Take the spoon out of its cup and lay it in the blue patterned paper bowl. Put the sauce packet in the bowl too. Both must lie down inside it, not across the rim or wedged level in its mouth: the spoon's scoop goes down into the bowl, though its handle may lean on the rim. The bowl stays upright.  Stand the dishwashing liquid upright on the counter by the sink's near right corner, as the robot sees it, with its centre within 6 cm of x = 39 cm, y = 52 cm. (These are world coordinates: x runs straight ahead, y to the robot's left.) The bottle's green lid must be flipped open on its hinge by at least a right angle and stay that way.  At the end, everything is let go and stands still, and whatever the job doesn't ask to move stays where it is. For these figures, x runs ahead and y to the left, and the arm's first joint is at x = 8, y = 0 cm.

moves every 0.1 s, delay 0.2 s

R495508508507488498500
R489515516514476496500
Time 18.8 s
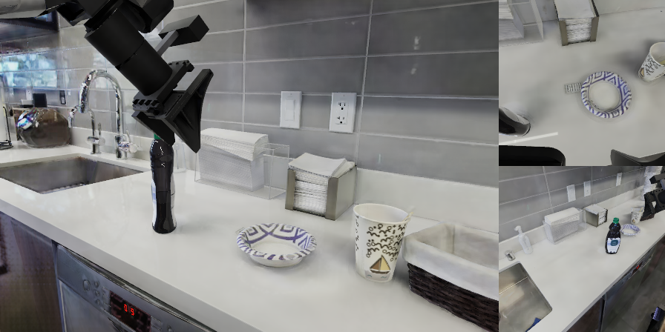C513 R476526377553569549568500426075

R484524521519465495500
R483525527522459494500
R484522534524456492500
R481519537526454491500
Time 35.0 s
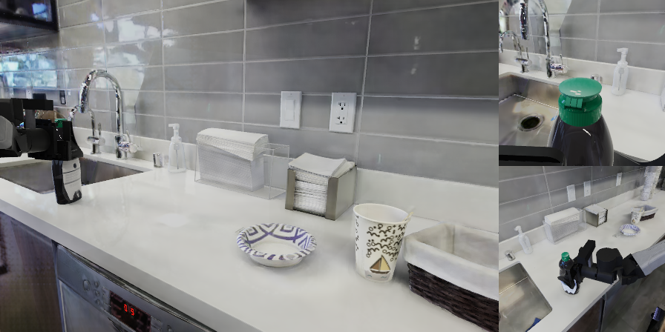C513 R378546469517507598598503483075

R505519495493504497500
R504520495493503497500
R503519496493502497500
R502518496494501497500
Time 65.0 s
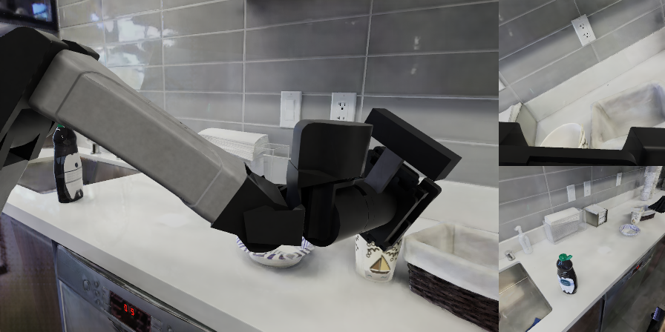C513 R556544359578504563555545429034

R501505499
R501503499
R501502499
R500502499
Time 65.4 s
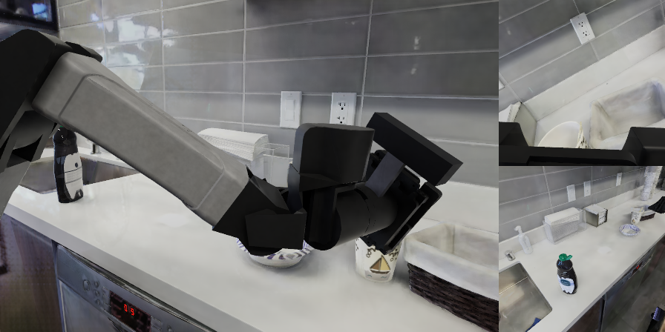C513 R556546359578505563554546429034

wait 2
R510503508
R520505518
R528507527
R528510531
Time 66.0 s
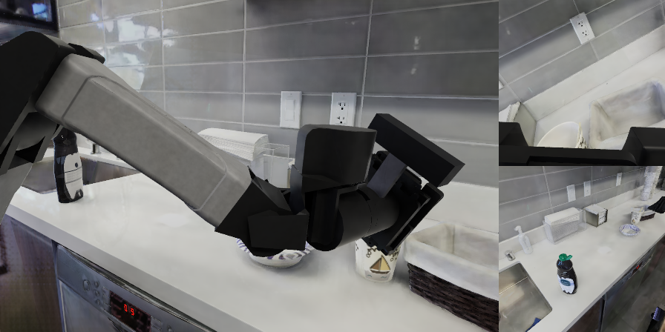C513 R559545361577504563555545430034

R524510523499502504500
R521510514499503504500
R514509503499504504500
R508508497499504504500
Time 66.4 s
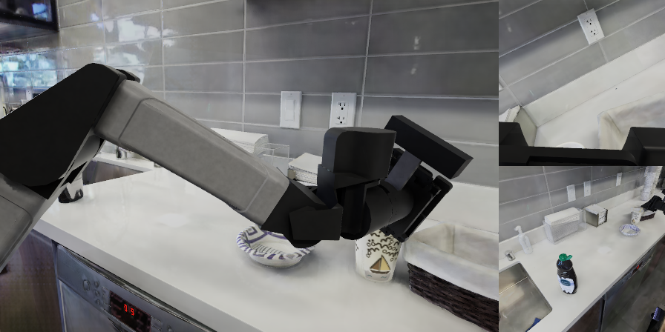C513 R567546372575503566558544432034

R503509496499504504500
R502508496499503504500
R502507497499503503500
R502507497499503503500
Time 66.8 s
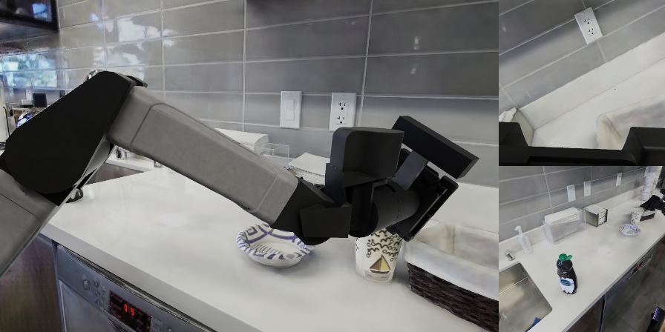C513 R568547372576504565557545431034

R502505497499503502500
R501504498
R501502499
hold
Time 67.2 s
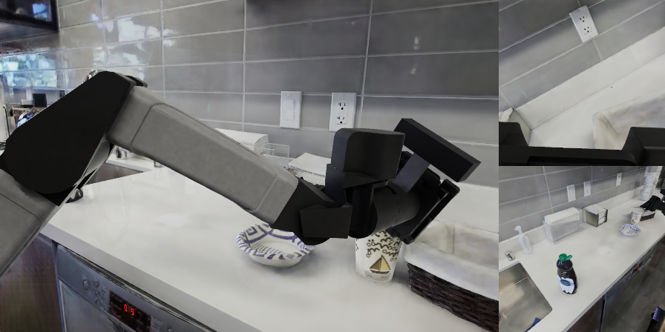C513 R569548371577506563554546429034

hold
hold
hold
R499500501500499500466
R499500501500499500466
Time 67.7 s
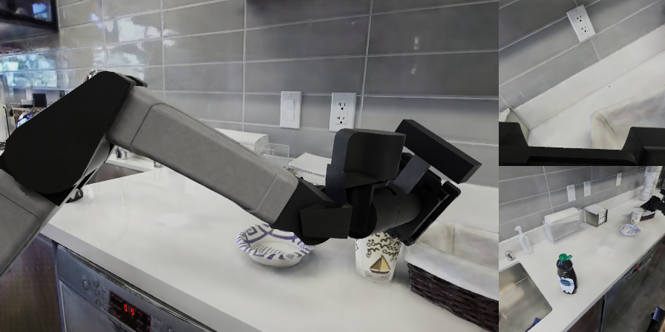C513 R569548370578506563553546429034

R499500501500499500481
hold
hold
hold
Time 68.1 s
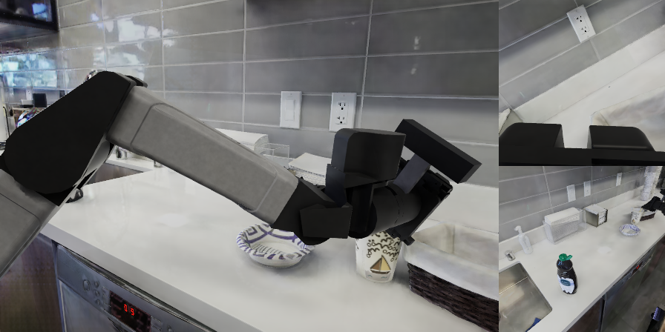C513 R569548370578506563554546429001

R499477501
R500454501
R500432501
R498417500
R495415500
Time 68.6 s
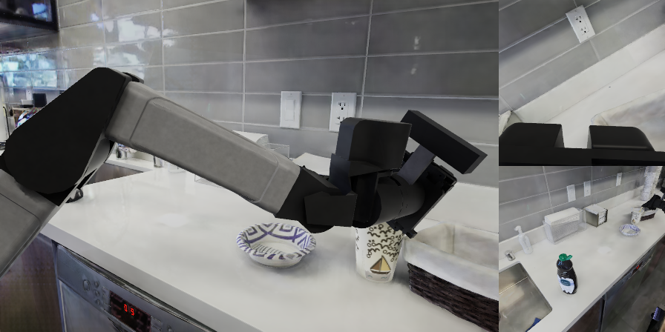C513 R571541371578507563553546429001

R492419500
R491448500
R494486500499500505499
R498524500498500511499
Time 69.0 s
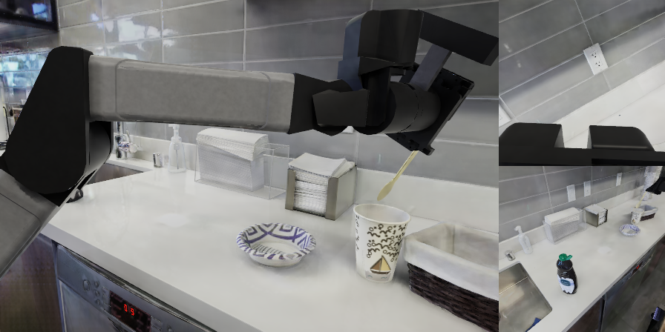C513 R570507371578498563558542430001

R500533500498500512499
R500525500499500508499
R500517500499500505499
R500511500
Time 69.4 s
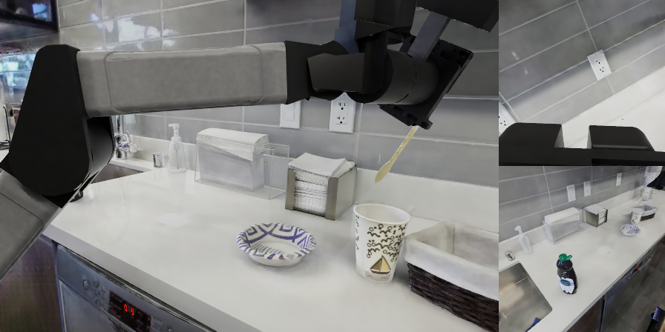C513 R569510371578504563555545429001

R500502500
hold
hold
R483495500503511512499
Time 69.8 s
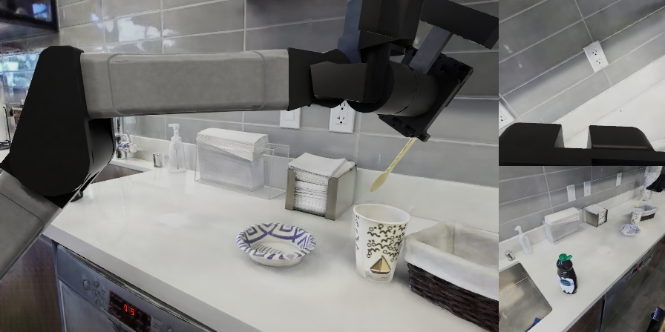C513 R569514371578507563553546429001

R466491500506523526499
R451500499509533537499
R441493496510539539499
R440504488511543539499
R444523480510546540499
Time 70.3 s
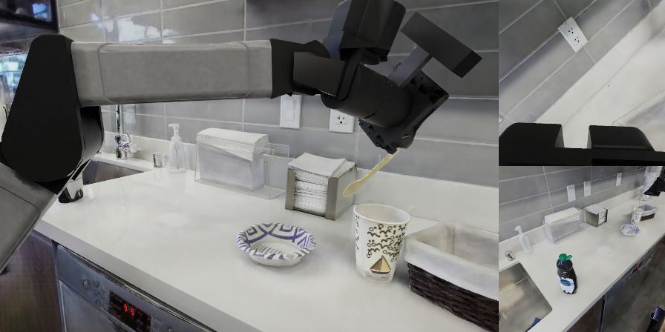C513 R559521376582532546520560423001

R449544476509544538499
R450559477507540537499
R452561480506533530499
R457550483506529521499
